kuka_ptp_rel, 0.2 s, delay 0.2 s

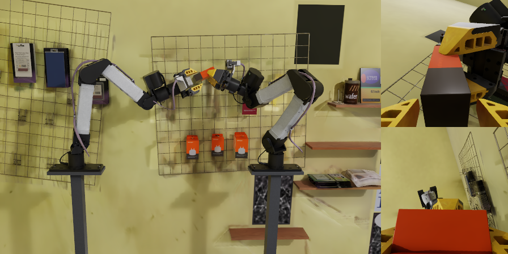R joints 39 57 27 62 -43 41, 149 -135 568, 6 92 40, 96 6 -29, 55. L joints -71 99 58 64 6 69, 145 -84 549, 19 -90 38, -23 -42 -88, 51. Camera -1370 -4 667, 98 -4 -21, -3 -100 1

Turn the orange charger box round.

R: PTP_REL {A1 0.01, A2 -0.07, A3 -0.01, A4 -0.23, A5 0.03, A6 0.00}
R: GRIP(44.8)
L: PTP_REL {A1 0.09, A2 -0.06, A3 0.08, A4 -0.20, A5 0.09, A6 0.14}
L: GRIP(15.6)
